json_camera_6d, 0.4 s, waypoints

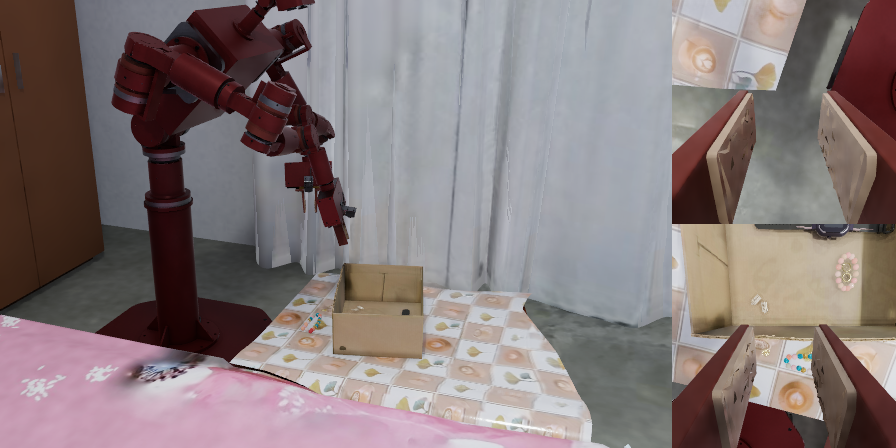R 18 36 1844, 28 89 36, -10 40 -91, 24. L -78 -48 2153, 4 100 9, -100 3 3, 27. Camera 905, 0 -94 -34
{"right": {"position": [0.018, 0.036, 1.844], "rotation": [0.955, -0.215, -0.204, -0.104, 0.402, -0.910], "gripper": 0.024}, "left": {"position": [-0.078, -0.048, 2.153], "rotation": [-0.024, 0.092, -0.995, -0.999, 0.034, 0.027], "gripper": 0.027}}

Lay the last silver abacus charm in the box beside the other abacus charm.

{"right": {"position": [0.002, 0.002, 1.812], "rotation": [0.933, -0.286, -0.219, -0.110, 0.354, -0.929], "gripper": 0.024}, "left": {"position": [-0.078, -0.048, 2.153], "rotation": [-0.024, 0.092, -0.995, -0.999, 0.034, 0.027], "gripper": 0.026}}
